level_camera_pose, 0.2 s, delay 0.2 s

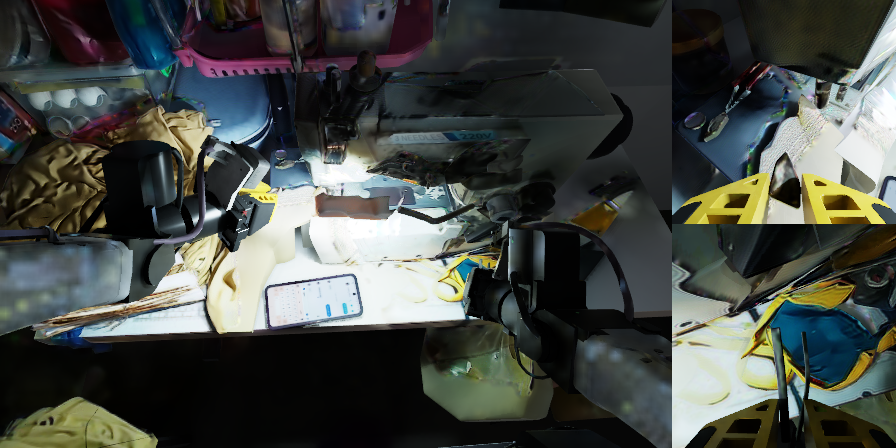R 243 548 205, 7 85 53, 97 6 -23, 11. L -89 466 313, 67 44 60, 66 1 -75, 15. Camera 639, 3 87 50, 100 -3 0
R561637301507585553597506477011 L478617328567544560566501425015

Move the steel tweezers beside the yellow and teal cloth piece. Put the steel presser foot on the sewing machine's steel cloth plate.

R548644295526585546586502449008 L476617344574547548552505415012
